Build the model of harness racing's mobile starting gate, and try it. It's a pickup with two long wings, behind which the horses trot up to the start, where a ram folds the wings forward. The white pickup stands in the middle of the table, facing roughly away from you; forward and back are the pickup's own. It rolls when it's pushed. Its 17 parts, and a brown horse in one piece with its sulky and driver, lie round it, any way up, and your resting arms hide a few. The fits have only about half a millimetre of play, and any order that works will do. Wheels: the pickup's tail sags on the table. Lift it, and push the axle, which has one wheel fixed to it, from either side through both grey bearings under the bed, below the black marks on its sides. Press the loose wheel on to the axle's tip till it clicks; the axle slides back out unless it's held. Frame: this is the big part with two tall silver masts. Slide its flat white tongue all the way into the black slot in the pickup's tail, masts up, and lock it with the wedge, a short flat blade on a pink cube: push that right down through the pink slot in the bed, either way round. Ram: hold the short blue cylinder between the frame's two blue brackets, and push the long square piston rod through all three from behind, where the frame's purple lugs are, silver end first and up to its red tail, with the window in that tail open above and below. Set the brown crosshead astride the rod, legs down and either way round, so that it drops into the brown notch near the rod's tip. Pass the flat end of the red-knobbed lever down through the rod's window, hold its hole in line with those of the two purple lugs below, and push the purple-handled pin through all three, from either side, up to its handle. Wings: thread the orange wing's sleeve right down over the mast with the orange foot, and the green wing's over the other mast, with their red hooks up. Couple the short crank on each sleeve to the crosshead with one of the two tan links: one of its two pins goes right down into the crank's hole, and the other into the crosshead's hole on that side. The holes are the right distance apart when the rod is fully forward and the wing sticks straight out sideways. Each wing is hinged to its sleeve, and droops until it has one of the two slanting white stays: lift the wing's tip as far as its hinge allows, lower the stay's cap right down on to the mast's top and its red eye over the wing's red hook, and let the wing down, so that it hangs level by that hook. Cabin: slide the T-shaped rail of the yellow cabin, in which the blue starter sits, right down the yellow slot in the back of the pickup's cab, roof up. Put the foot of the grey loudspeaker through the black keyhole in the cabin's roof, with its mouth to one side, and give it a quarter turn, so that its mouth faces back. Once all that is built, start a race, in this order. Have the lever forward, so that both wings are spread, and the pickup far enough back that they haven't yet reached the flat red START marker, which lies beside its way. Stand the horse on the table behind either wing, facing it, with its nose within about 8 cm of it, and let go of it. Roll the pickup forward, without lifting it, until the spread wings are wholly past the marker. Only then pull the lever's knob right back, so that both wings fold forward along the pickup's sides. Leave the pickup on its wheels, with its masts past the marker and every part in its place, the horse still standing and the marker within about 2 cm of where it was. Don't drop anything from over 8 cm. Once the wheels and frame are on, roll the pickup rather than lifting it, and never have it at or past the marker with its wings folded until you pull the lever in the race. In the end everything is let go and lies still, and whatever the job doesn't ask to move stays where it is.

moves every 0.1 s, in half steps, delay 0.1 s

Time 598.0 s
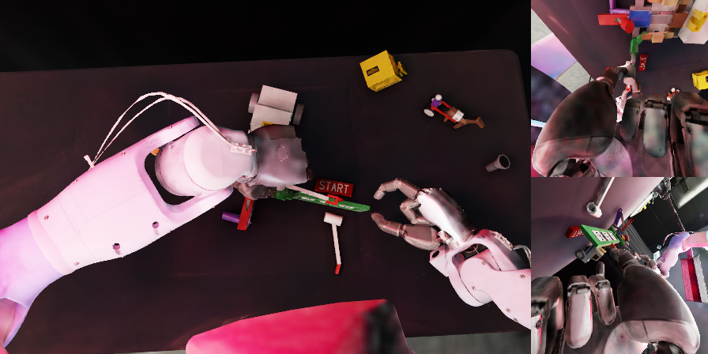C578 R553713281414547519482508402026e633641215 L505688286503600503583496555017e414630240

L502504502e503482506
L502502502
L504506501
L504506501500502500490
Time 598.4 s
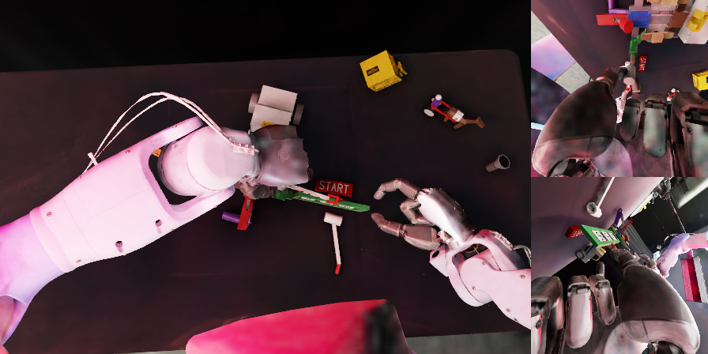C578 R553713281414547519482508402026e633641215 L506689287502600503583496555017e414628241

L502506502
L502506502
L502508500
Re499508492 L504508501e505488507
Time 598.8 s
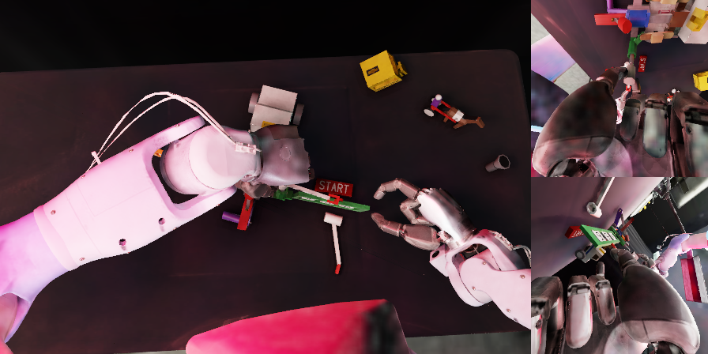C578 R553713281414547519482508402026e633641214 L506690287502600503584497555017e415628241

Re499508490 L504506501e505484507
hold
hold
hold
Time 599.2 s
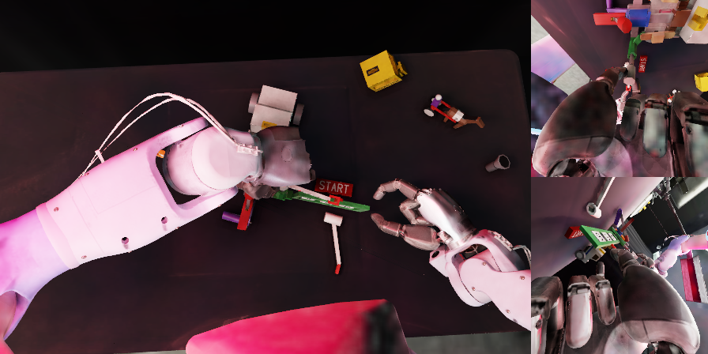C578 R553714281414547519482508402026e633641214 L507691287502600503584497554017e416627242

hold
hold
hold
hold
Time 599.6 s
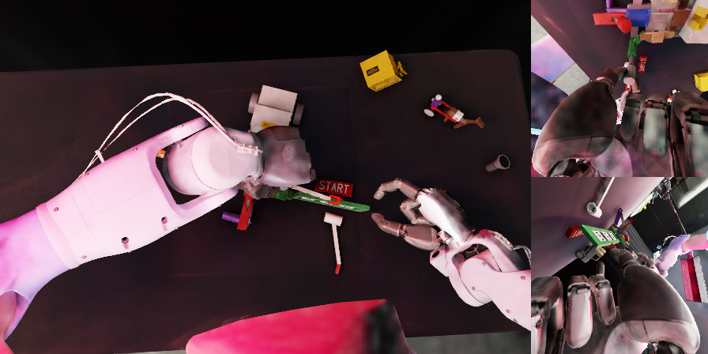C578 R553713281414547519482508402026e633642213 L507691287502600503584497554017e416627242

R496508501
R492514501
R492514501
R494512501
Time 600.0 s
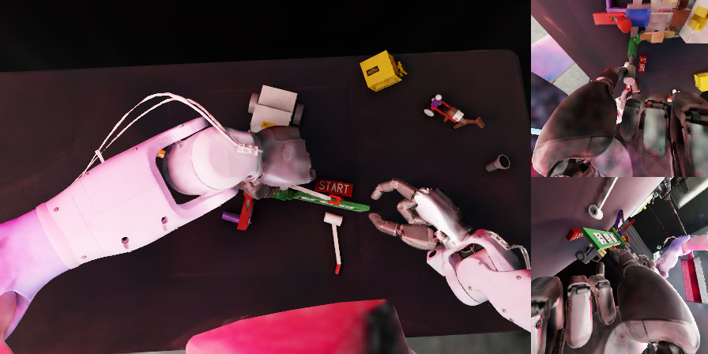C578 R552715281414547519482508402026e632643214 L507691287502600503584497554017e416627242

R494510501
R494510501
R496510501
R496506501
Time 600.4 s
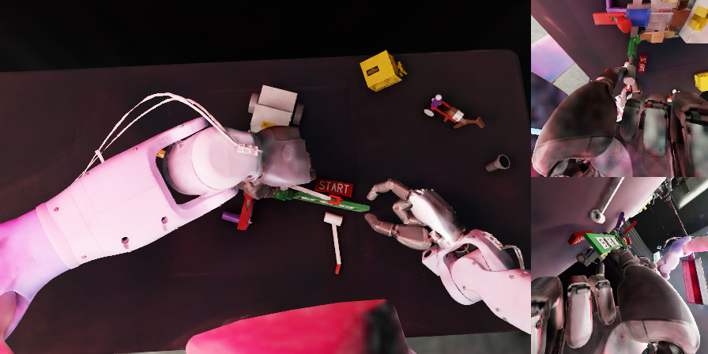C578 R550718282414547519482507402026e631646214 L507691287502600503584497554017e416627242

R496506501
R498506502
R498506502
R496506501
